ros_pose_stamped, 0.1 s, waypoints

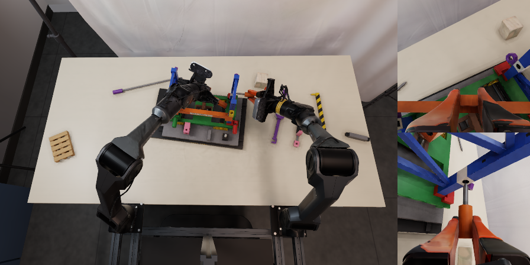R 449 -176 142, 60 62 -51, 70 -10 70, 17. L 459 4 180, 56 -34 -76, -54 -84 -1, 18. Camera 2 -3 980, 33 3 -94, 2 -100 -3
right_pose: {position: {x: 0.4490, y: -0.1761, z: 0.1424}, orientation: {x: 0.552, y: 0.670, z: 0.494, w: 0.038}}
right_gripper: {position: 0.0166}
left_pose: {position: {x: 0.4592, y: 0.0039, z: 0.1800}, orientation: {x: 0.900, y: -0.263, z: 0.336, w: 0.092}}
left_gripper: {position: 0.0177}

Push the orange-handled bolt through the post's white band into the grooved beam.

right_pose: {position: {x: 0.4483, y: -0.1766, z: 0.1424}, orientation: {x: 0.552, y: 0.674, z: 0.490, w: 0.041}}
right_gripper: {position: 0.0000}
left_pose: {position: {x: 0.4621, y: 0.0032, z: 0.1788}, orientation: {x: 0.911, y: -0.224, z: 0.337, w: 0.079}}
left_gripper: {position: 0.0001}
